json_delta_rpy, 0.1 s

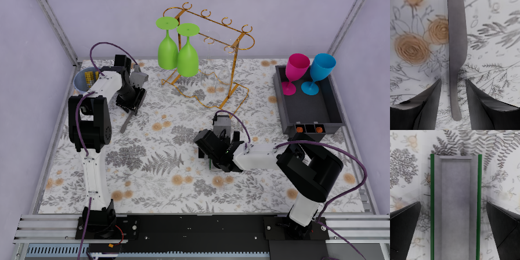R 287 -62 24, 75 0 -66, -1 -100 -1, 90. L 459 281 16, 24 -11 -97, -39 -92 0, 33. Camera -173 11 945, 50 1 -86, 1 -100 -1

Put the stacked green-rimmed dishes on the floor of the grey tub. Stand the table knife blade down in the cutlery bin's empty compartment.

{"right": {"grip": 1.00}, "left": {"grip": 0.36}}
